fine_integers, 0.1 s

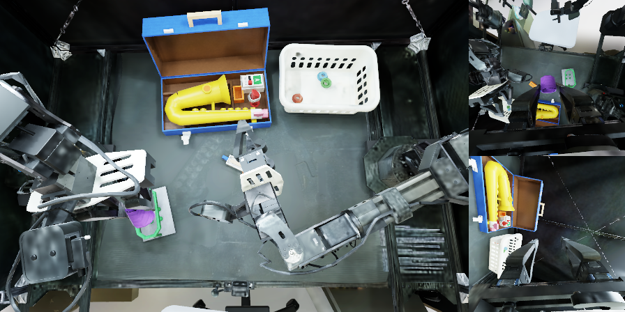R 17 -18 364, 92 30 -25, 18 24 95, 49. L -119 144 441, -36 -26 -90, -20 96 -19, 31. Camera -136 -5 860, 22 2 -98, -1 -100 -2
1689,-1798,36404,10302,17174,11686,4890,-11892,14351,44072,2265,-27189,3244,3114

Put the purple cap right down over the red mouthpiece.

457,-1139,37139,9290,16089,12535,4882,-8582,13107,44639,2469,-25874,3145,0
